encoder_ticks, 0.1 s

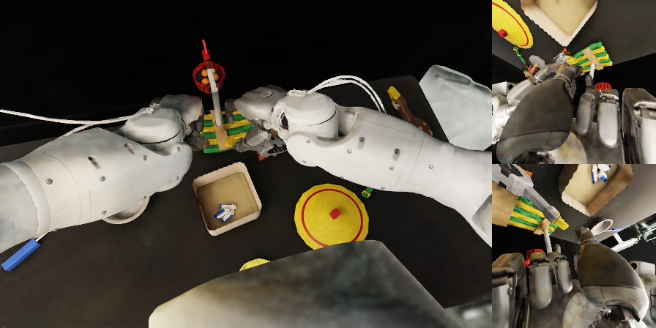R joints 83 -34 3 85 -90 12 -26, 544 -19 149, 9 31 -95, -100 2 -8, 49, tips -60 -60 202, -56 -120 202, -28 -75 100, -8 -78 94, 10 -86 82. L joints 122 -22 -48 89 -47 -11 -27, 545 54 167, 7 -18 -98, 99 13 4, 14, tips -44 84 192, -43 105 192, -26 77 97, -6 80 93, 13 86 84. Camera 180 34 788, 41 -8 -91, -20 -98 0
2987,1667,2083,3017,1028,2189,1753,49,-60,-60,202,-56,-120,202,-28,-75,100,-8,-78,94,10,-86,82,3440,1803,1499,3061,1510,1924,1736,14,-44,84,192,-43,105,192,-26,77,97,-6,80,93,13,86,84

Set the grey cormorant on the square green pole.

2990,1660,2086,3023,1031,2193,1755,52,-60,-61,202,-56,-119,202,-28,-75,100,-8,-78,94,10,-86,82,3440,1803,1499,3061,1510,1924,1736,16,-44,84,192,-43,105,192,-26,77,97,-6,80,93,13,86,84
